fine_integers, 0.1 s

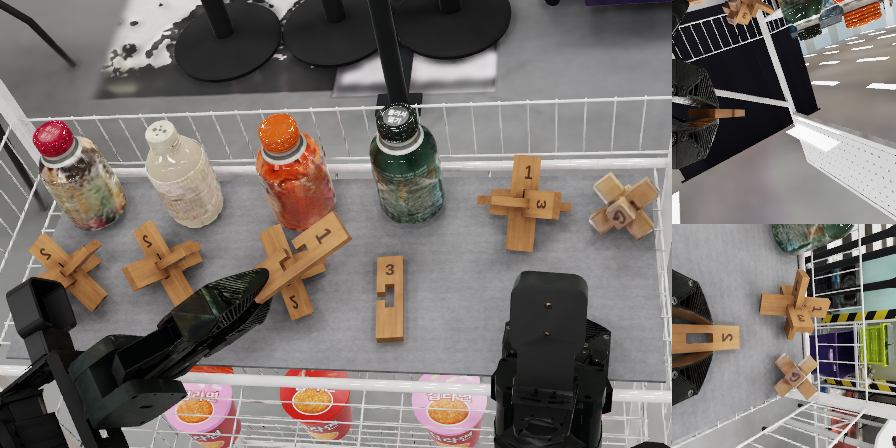R 550 -205 16, 82 -5 -57, -7 -100 -1, 24. L 500 24 159, 45 -82 36, -42 16 89, 8. Camera 151 -202 733, 56 24 -79, 14 -97 -19
54994,-20521,1640,27567,-1019,14443,2423,49956,2390,15905,12252,1276,7001,782

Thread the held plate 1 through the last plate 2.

54988,-20520,1630,27556,-1039,14475,0,49943,2369,15914,12255,1262,7001,0
